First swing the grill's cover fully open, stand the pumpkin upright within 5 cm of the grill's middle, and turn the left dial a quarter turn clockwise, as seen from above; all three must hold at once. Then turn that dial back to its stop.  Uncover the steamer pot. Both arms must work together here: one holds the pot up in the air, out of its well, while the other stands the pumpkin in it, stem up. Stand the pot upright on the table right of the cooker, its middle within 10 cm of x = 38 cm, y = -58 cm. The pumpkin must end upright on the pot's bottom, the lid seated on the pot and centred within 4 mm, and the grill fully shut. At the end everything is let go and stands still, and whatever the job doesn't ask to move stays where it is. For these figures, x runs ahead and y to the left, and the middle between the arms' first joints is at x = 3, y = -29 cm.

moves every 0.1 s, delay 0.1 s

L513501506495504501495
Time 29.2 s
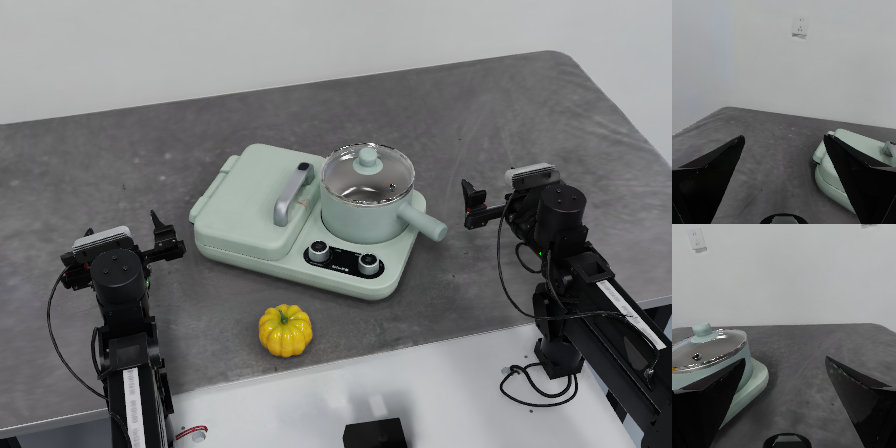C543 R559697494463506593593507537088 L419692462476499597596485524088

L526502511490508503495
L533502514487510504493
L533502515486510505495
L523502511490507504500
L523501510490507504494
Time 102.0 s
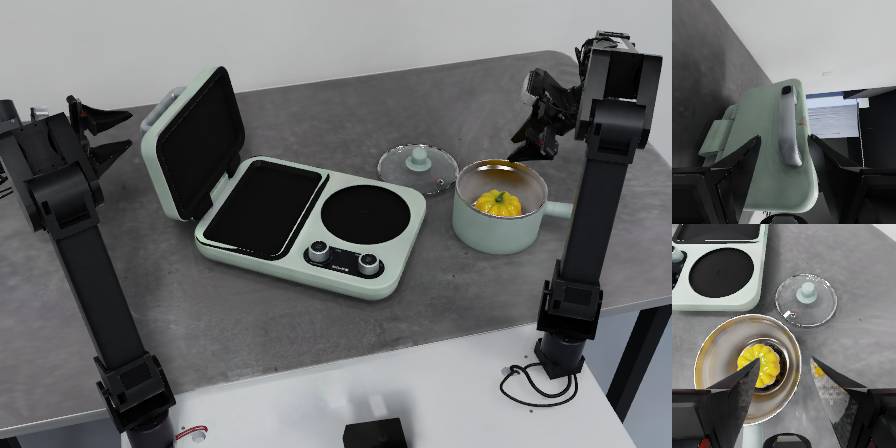C543 R574707524439578516530504595055 L414687512578510562514401497052

R476506528500506495500
R475507528500506495500
R475507528500506495500
R476510527501506495500
R477511525502506496500
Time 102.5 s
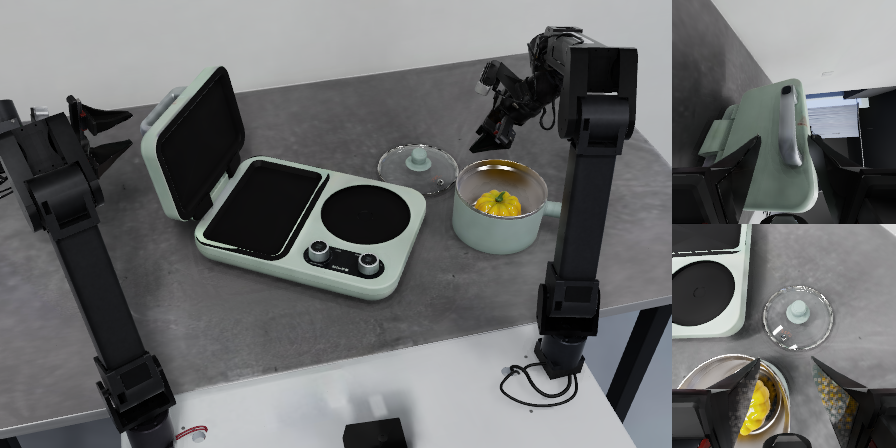C543 R560710534444581517535505593055 L414687512578510562515401497052

R481511523502505496500
R486508521502505496500
R489507517502504497505
R491506515503503498505
R493506513503503498500
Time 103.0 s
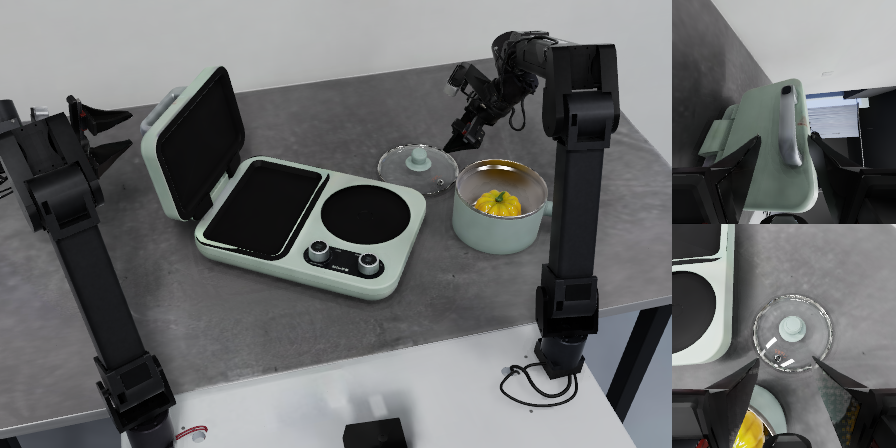C543 R550715540448583518540505592058 L414687512578510562515401497052

R494504512503503498500
R496504511503503498500
R496504510503502498500
R496505510503502498500
R496505510502502498500
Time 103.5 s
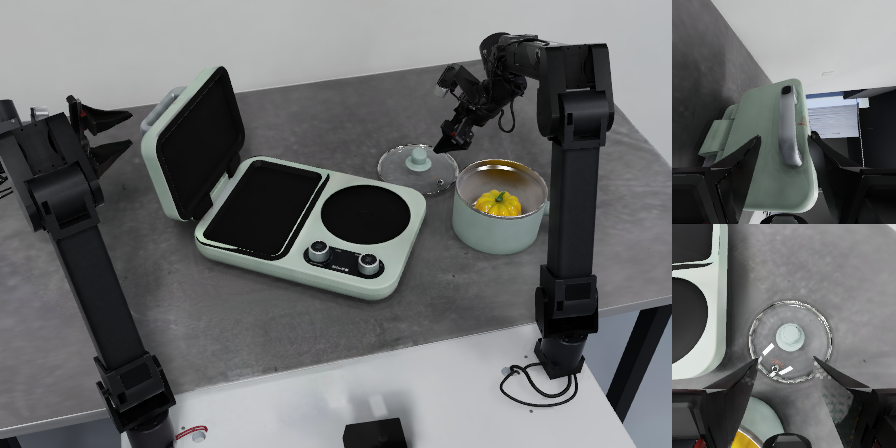C543 R546717542449583520542503591059 L414687512578510562515401497052

R498505509502502498500
R500502508503502498500
R501500508503502498500
R502500507503501498500
R502499507503501499500
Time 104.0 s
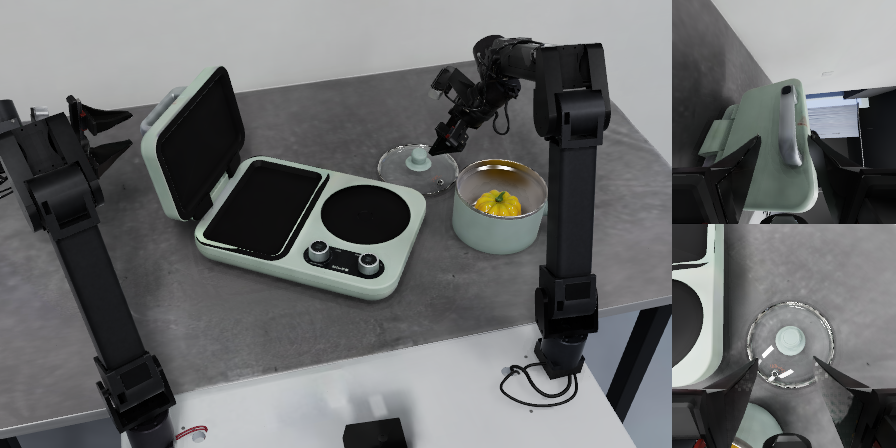C543 R545719543450584520542504590059 L414687512578510562515401497052

R502499507503501499500
R502499507503501499500
R502500505
R502500503
R501500502
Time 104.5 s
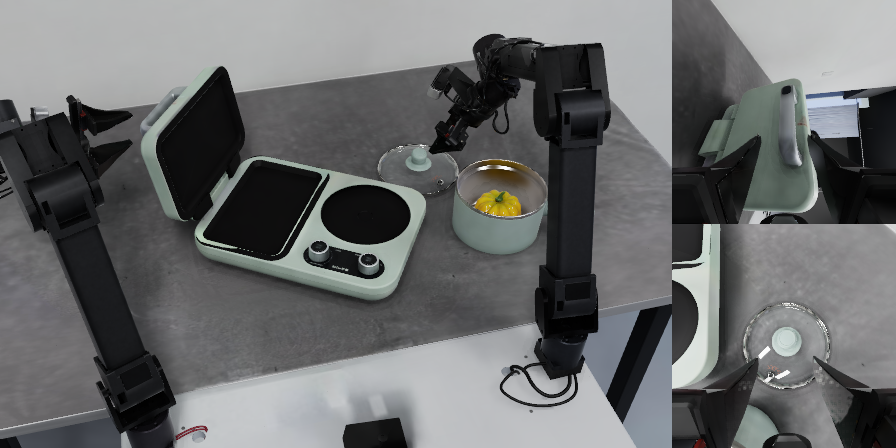C543 R546718544450584522543501590059 L414687512578510562515401497052

hold
hold
R493512505 L510501506
R486524509 L521502513
R481530509499500499489 L527502518
R482529508499500500489 L525502518
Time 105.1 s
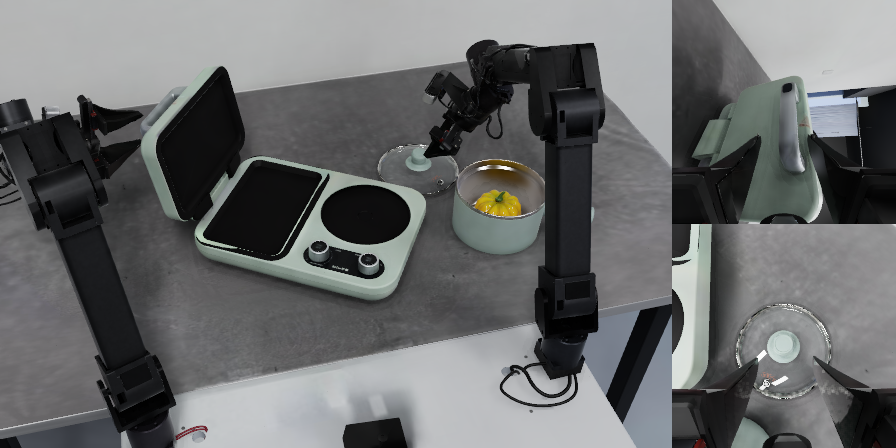C543 R543724547451584523543501590057 L419688514579509561514401497052

R487519506500500500493 L516502514
R492511505 L509501510
R496504502501500500460 L502502506499498501460
R498502500500500500460 L500503504499498501460
R499501499500500500465 L500503503499498501462
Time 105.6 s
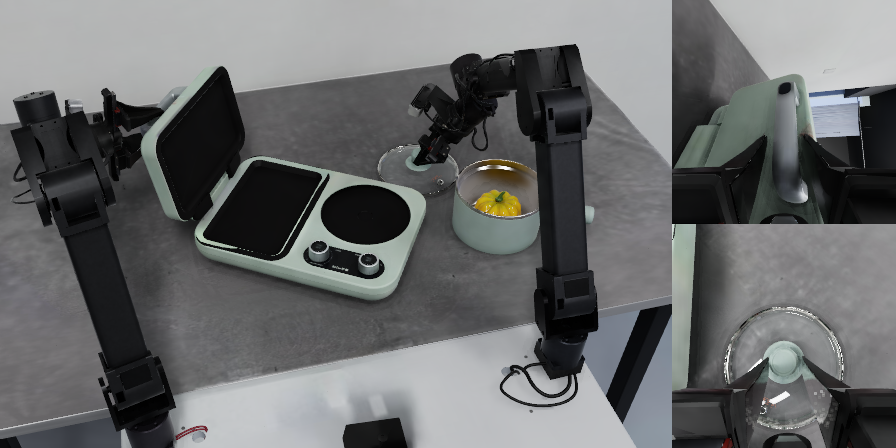C543 R539731549451584523543501590032 L426687518578509561514401497031

R499501499500500500472 L499503503500498501477
R499501499500500500472 L499503503501499501477
R499501499500500500472 L499503503501499502477
R499487499 L511498499503499508490
R499473499 L522494495506499515490
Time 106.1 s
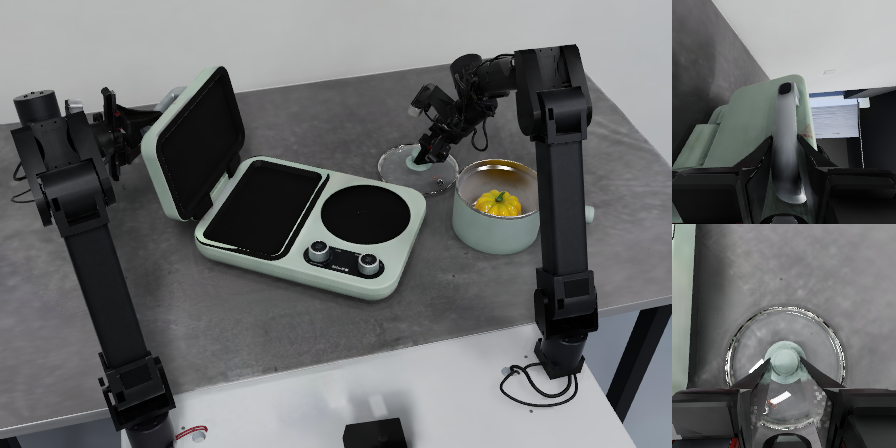C543 R539731549451584523544501590029 L426687518578510562515401498023

R498462494 L529493492507499519490
R495454493 L532494491507500520490
R495465493501500502490 L525497493504500514490
R497469489501501502490 L526499493504501514490
R499467484 L530500492504501515490
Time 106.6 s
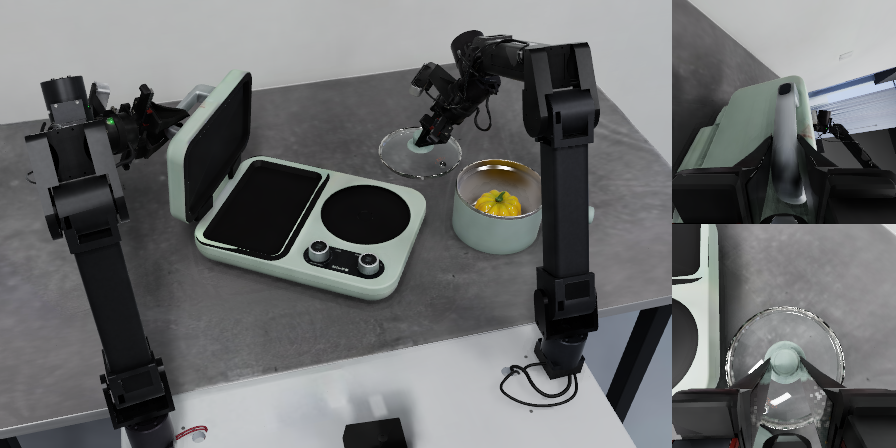C543 R538718545452585522544501590029 L437684514573524564541409488023

R498469486501501501490 L526501493503501512490
R501471484 L527503492503501512490
R506471480 L532505490504501514490
R506475483 L528505492502501511490
R512480482501498502490 L528508492502501510490
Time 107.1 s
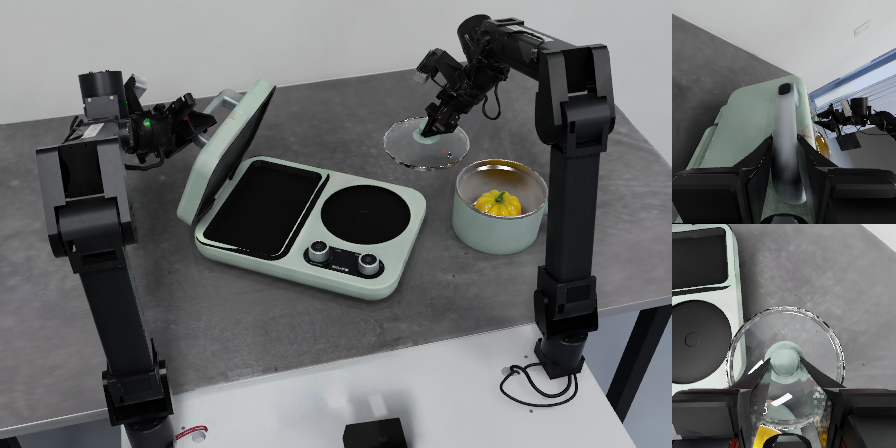C543 R540704537453585524546501589029 L450684510565537567564426479023

R519484477500497502490 L529510491503500512490
R516486480500497502490 L524509493502500510490
R515488481502496503490 L521511494501499511490
R518492478502495503490 L522513493503498513490
R517492482501496503490 L519512495502498510490
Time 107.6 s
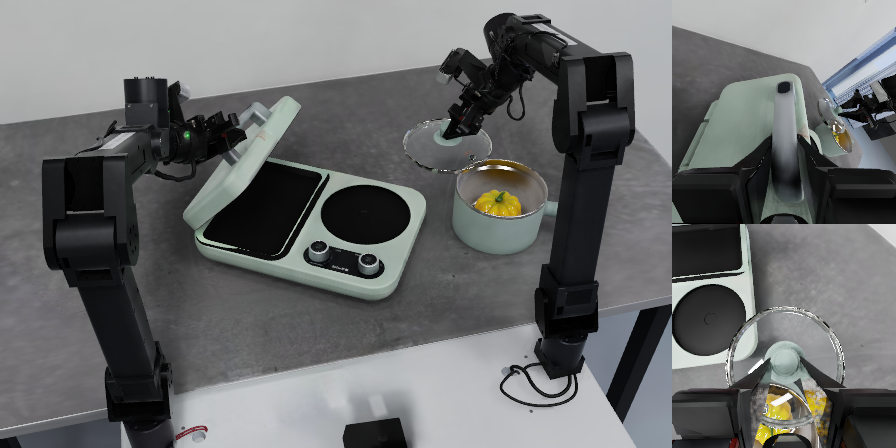C543 R550702527453586522544501590029 L461689505557546568578444473023

R517493481502497503490 L517513495503498510490
R518495477502496504490 L518516494504498513490
R515495481501497503490 L515513496503498510490
R515495481502498503490 L514515496503498510490
R517495476502498504490 L516519495504498512490
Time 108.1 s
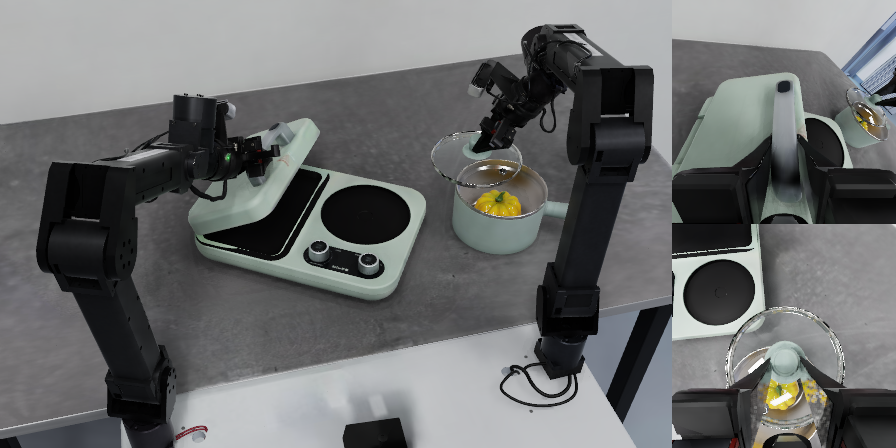C543 R560702519453586521543501590029 L469696503547552571588463469023

R515494480501499503490 L513516496503498510490
R511493482501499503490 L511517496503498509490
R509494482502499504490 L510518497503498508490
R510493481502500504490 L510517497503499508490
R505493487502499504490 L506511498502499504490
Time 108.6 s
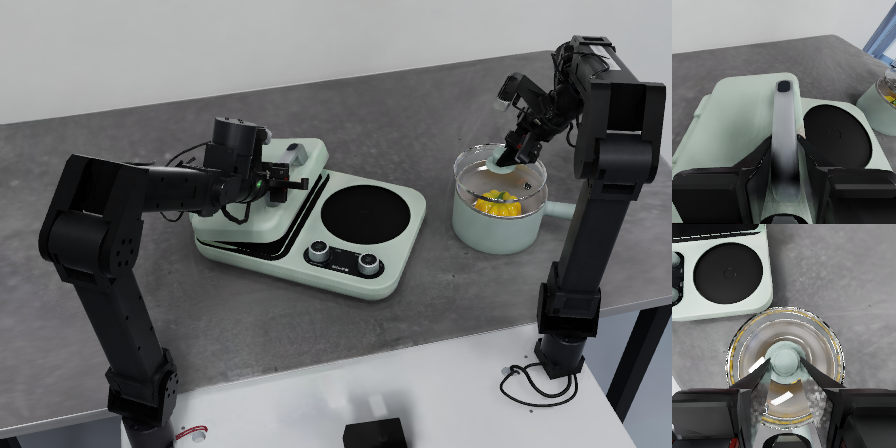C543 R569702510453586522544501590029 L475705500535556575593486467023

R498493494501499504490 L504508499502498503490
R495494498501499504490 L503508499501498503490
R494494499501499503490 L503508499501498503490
R494494499501499503490 L503507499501499502490
R495494499501499503490 L502506499501499501490
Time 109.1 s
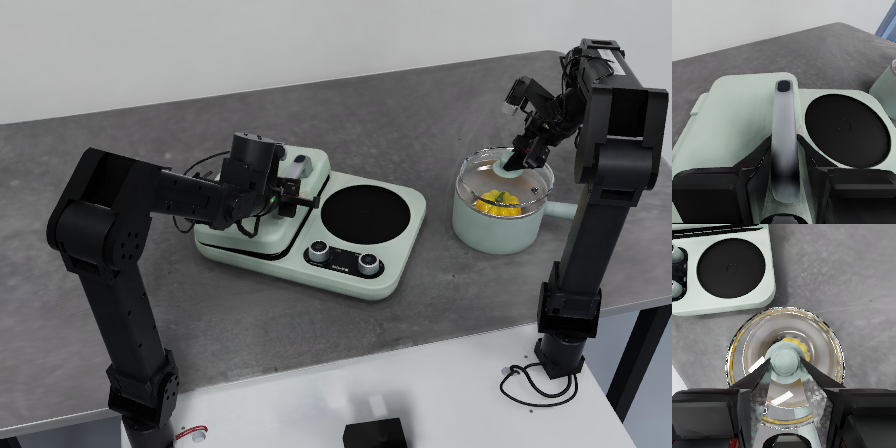C543 R570702508453586522544501590029 L477710500530556577594497466023

R495494499502499503490 L502506499501499501490
R496494500502499503490 L502506499501499501490
R497496501 L502505499500498501490
L501502499499498499532
L501500499499499498532
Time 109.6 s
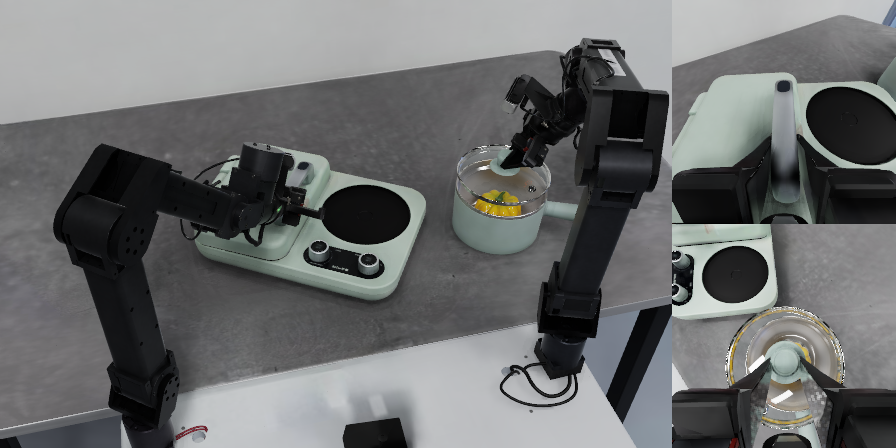C543 R569701507451584523544501590029 L478713499526556578594503466026

L500499500499499498526
L500499500500499498507
L500498500500499497500
L501498500500499497500
L501498500
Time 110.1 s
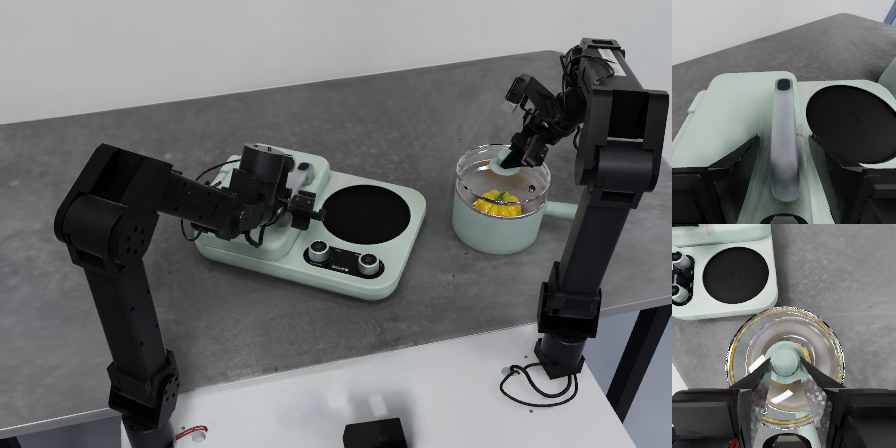C543 R569700507451584523543501590029 L478714499526556578594503466054

hold
hold
hold
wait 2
R502507503
R503513506
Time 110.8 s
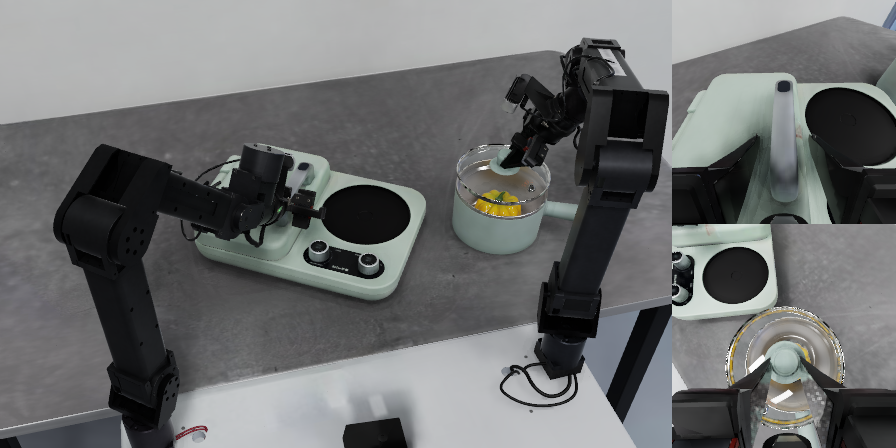C543 R569701508450584523543501590029 L479713499527556579594501467054

R504516507
R503511504
R501509502
R500509501
R500511500
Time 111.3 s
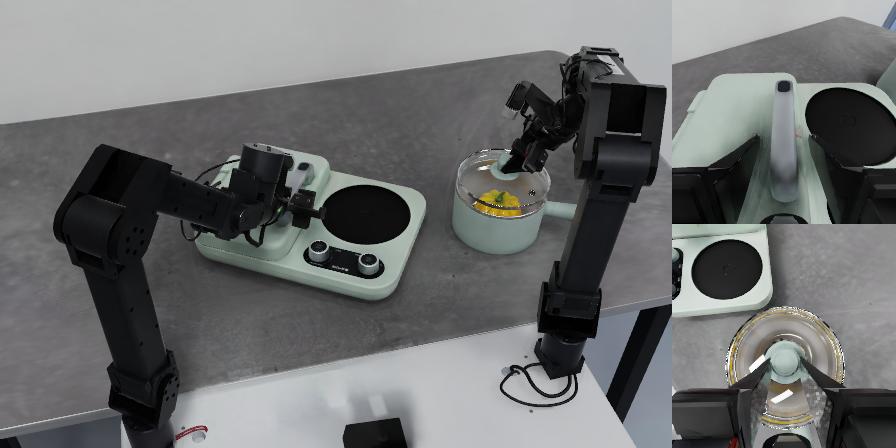C543 R570705510451584523543501590029 L479713499527556579594501467054

R500510500
R500509500
R500509500
R500507500
R500504500499500500528
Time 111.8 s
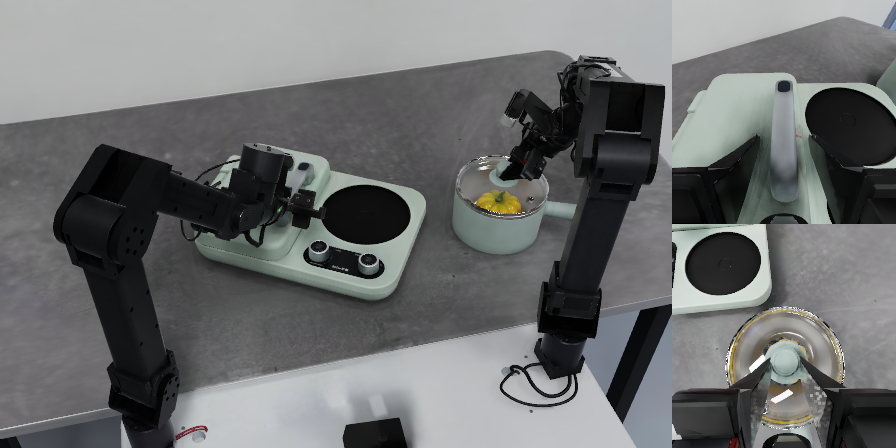C543 R570709510451584523543501590029 L479713499527556579594501467054

R500502500499500500528
R501502499499500500523
R503504498499501498505
R503504498
R502504498
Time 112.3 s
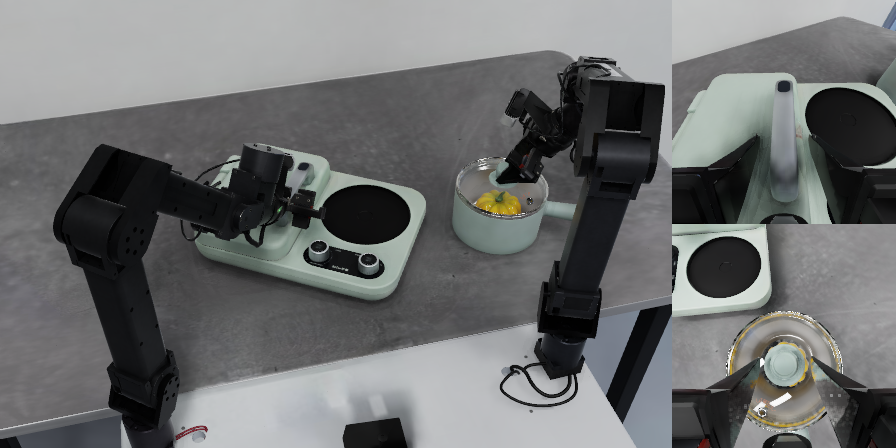C543 R570709510449583524543501590055 L479713499527556579594501467054

R502504498
R501502499
R501501499
hold
hold
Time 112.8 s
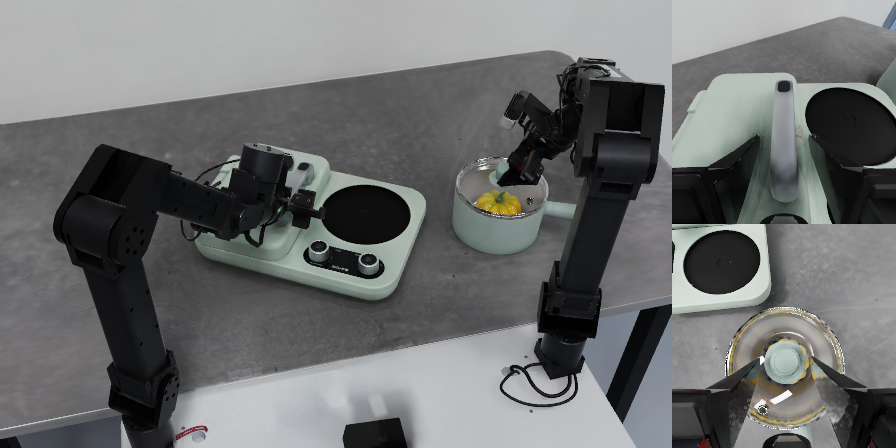C543 R570710510451584523544501590055 L479713499527556579594501467054

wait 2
R511493496 L498491495
R523486493 L496483490
R532488491501496504500 L495476485
R533496489502491509500 L495475482
R525501490502491509500 L496479485
R523503491504489510500 L495482487
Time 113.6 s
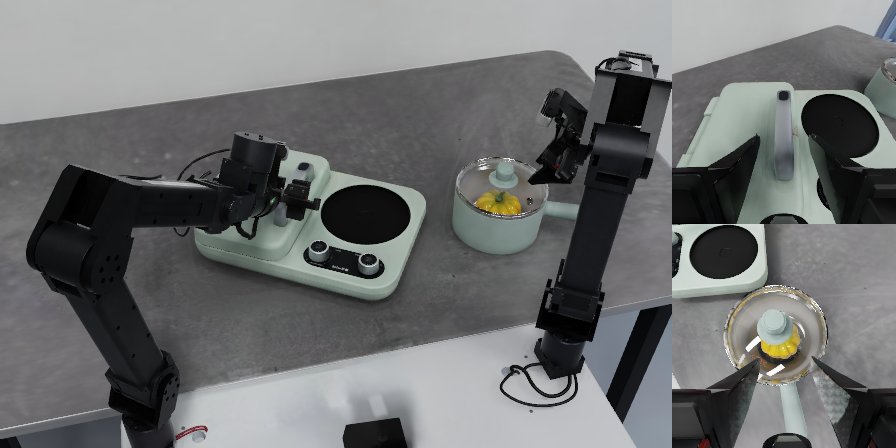C543 R584708507447582523542502591055 L477703494528554579594501466054

R526506493506488513500 L494483486
R523507493505489512500 L495485489
R514514494505490510500 L497493494
R510522496505491510500 L499500498
R510525496503492509500
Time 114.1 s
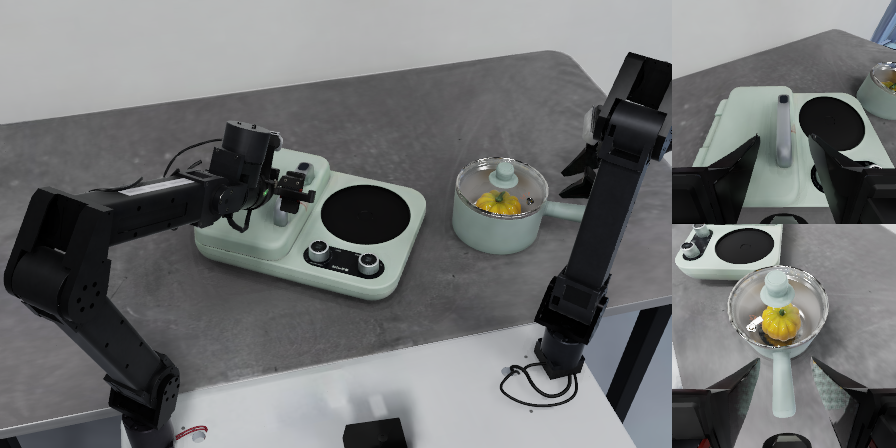C543 R595714505432571519528501596055 L475697489528555579594501466054

R499526499502495506500
R488528501502498503500
R487523503
R486520504
R483520505
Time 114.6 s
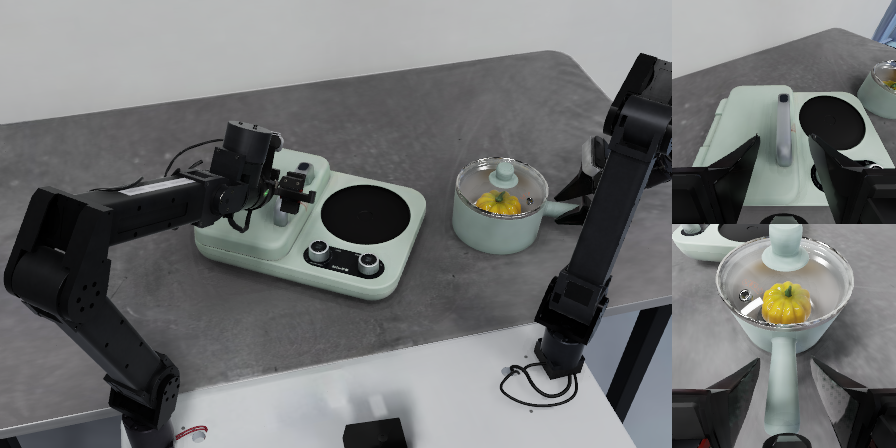C543 R594727505428568516521499598055 L475697489527556579594501467054

R482514504499501503500
R486506504
R486500503
R485499502
R489498500
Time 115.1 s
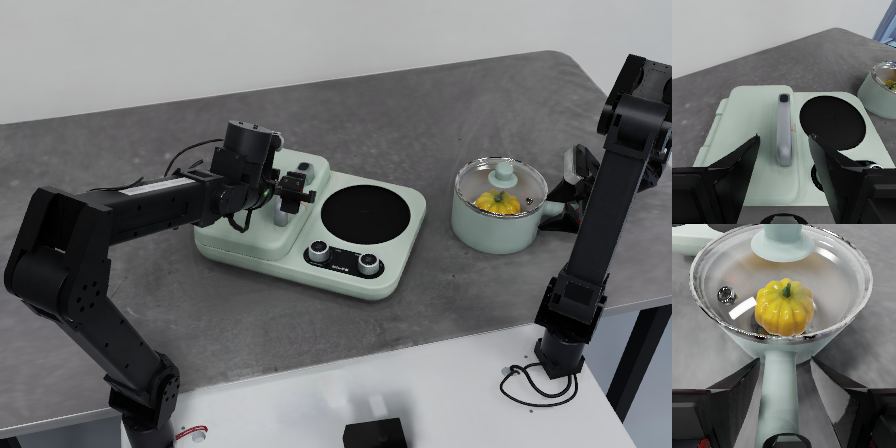C543 R588732507428568517522499598055 L475697489527556579594501467054

R494497499499501503500
R501489497499501503505
R507482496499500503505
R508471496499500503517
R506468495499500502515
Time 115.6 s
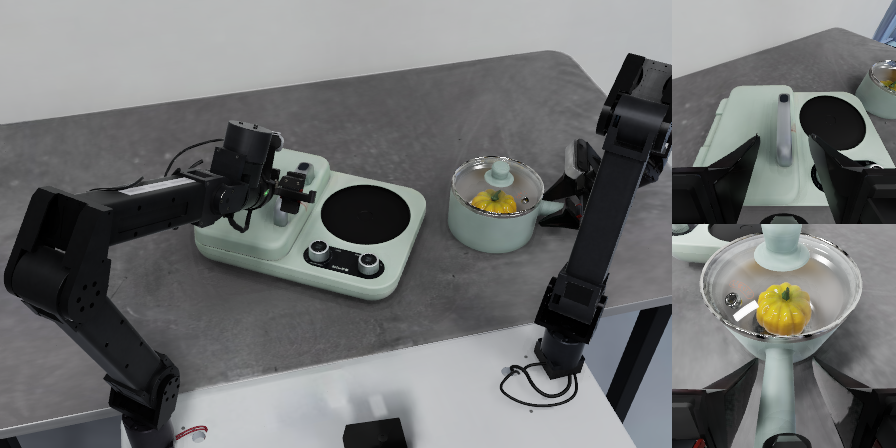C543 R589728507428567517523499597063 L475697489527556579594501467054

R503470494498500502508
R501482494498500502500
R500486494498500502514
R501485495498499501514
R502484496498500501508
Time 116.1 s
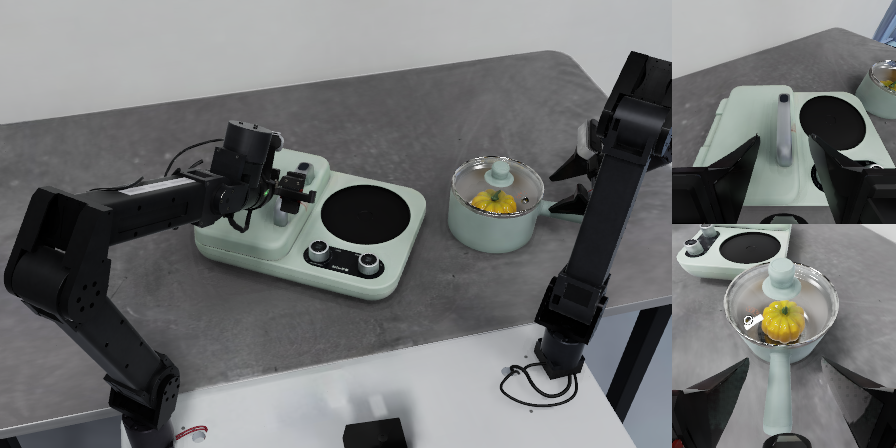C543 R591718507428567518523499597083 L475697489527556579594501467054

R501487496
R501490496
R500490496
R500490496
R500490496
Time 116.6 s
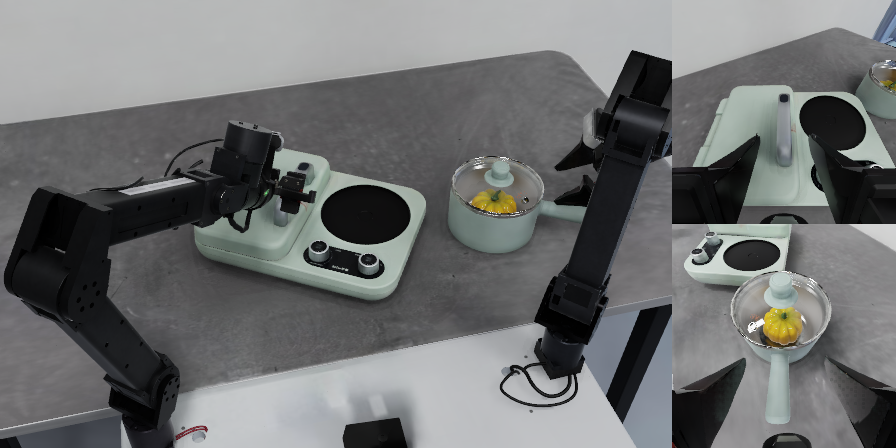C543 R592713506428567518523499597087 L475697489527556579594501467054

R501492496
R500495496
R499497496
R499498497
R499498497
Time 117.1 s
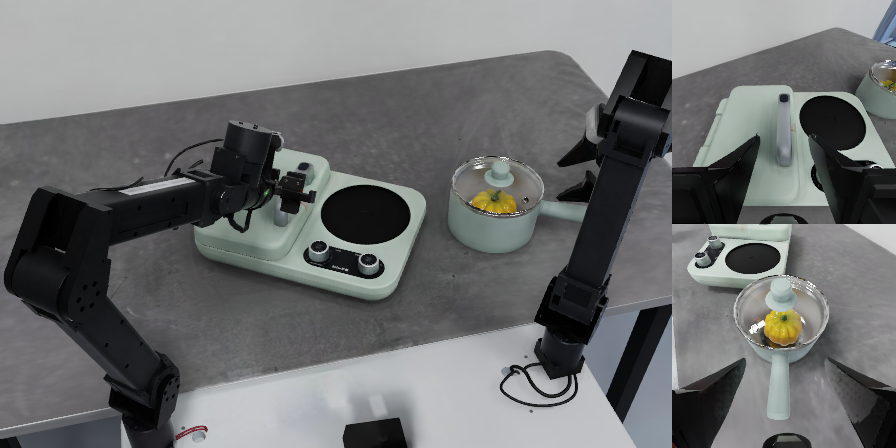C543 R593711506428567517523500597087 L475697489527556579594501467054

R499498497
R499498497
R499498498
hold
hold
hold
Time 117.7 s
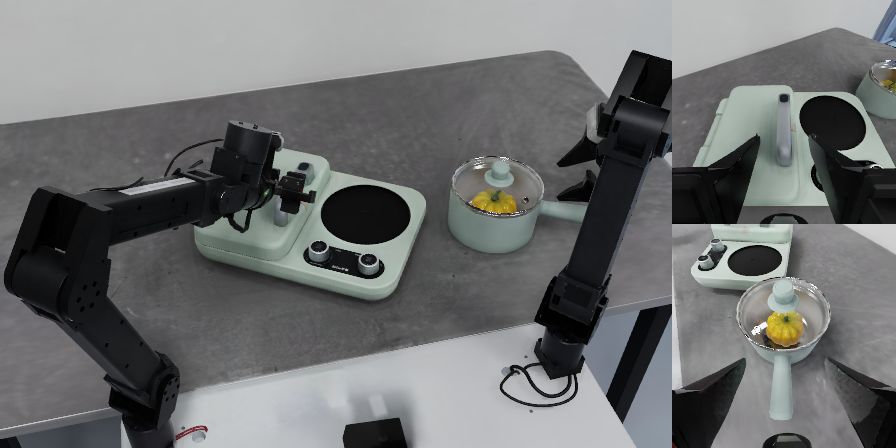C543 R593710505427566517523501597087 L475697489527556579594501467054

hold
hold
hold
hold
hold
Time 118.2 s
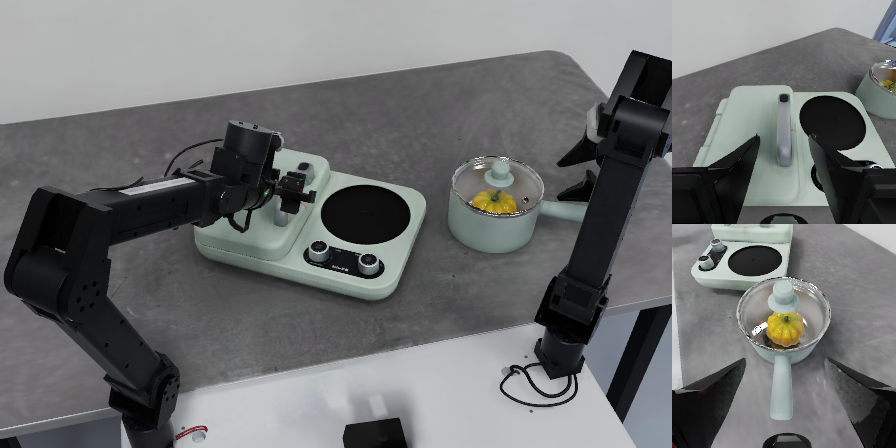C543 R593710505427566517523501597087 L475697489527556579594501467054

hold
hold
hold
hold
hold
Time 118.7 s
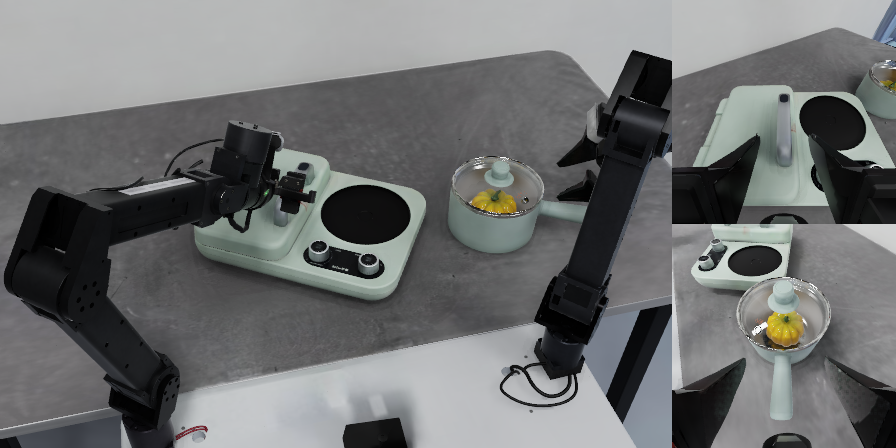C543 R593710505427566517523501597087 L475697489527556579594501467054

hold
hold
hold
hold
hold
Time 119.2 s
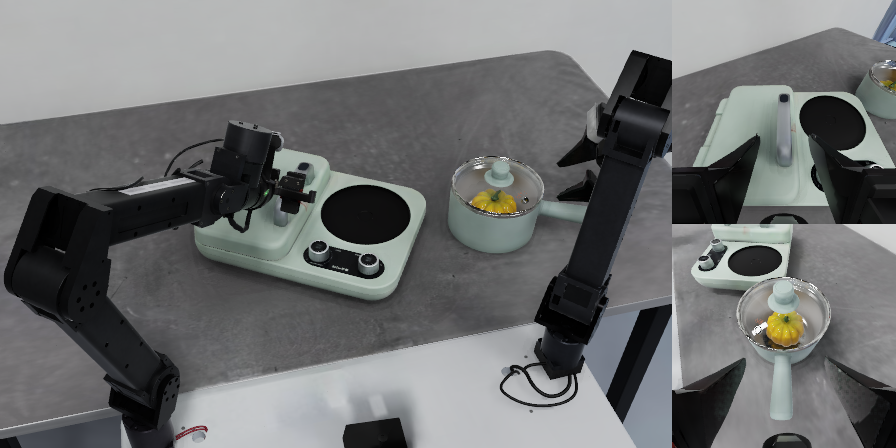C543 R593710505427566517523501597087 L475697489527556579594501467054

done
